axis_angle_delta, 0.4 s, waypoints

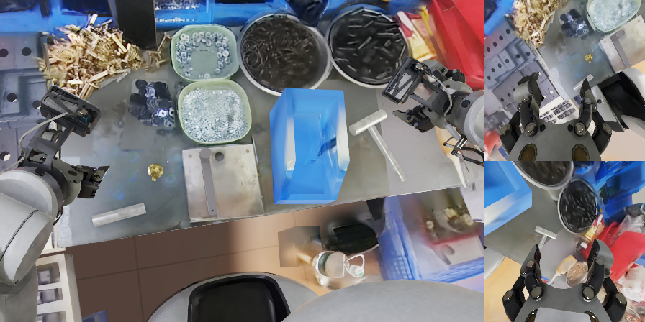R 425 -284 194, 60 8 -80, 68 -58 45, 92. L 367 302 192, 50 -22 -83, -54 -83 -10, 75. Camera 177 187 877, 22 -19 -96, -16 -97 16

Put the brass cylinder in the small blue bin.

right position: -2.0 -3.5 -1.4; rotation: -0.55 0.28 0.79 40.7; gripper: 7.0
left position: 0.3 -9.4 -5.9; rotation: 0.48 0.64 -0.59 22.6; gripper: 4.4
